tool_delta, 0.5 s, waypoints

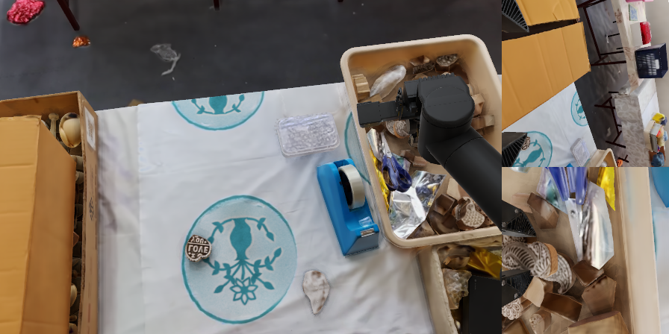R 379 895 426, 25 96 14, -7 -13 99, 40. L -424 498 30, 27 57 77, 94 0 -33, 108. Camera 949, 0 94 35, 100 0 0

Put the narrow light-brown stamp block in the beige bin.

R500500508500500500486
